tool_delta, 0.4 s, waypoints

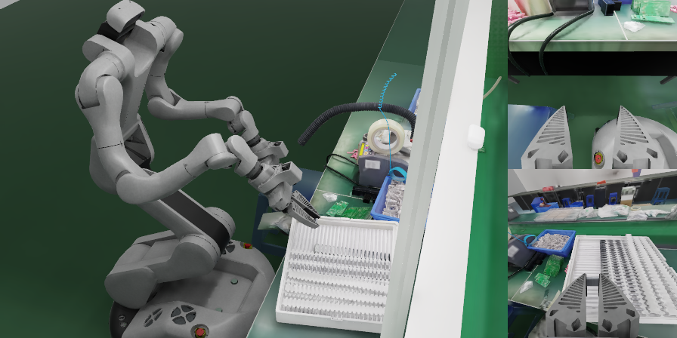R 180 1116 1362, 72 69 -5, -16 10 -98, 29. L 135 1359 1831, 55 82 -19, -33 0 -94, 119. Base. Camera 1270, 0 56 83, 100 0 0

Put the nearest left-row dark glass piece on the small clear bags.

R498358516496499496494 L500500500500500500499 B500500500
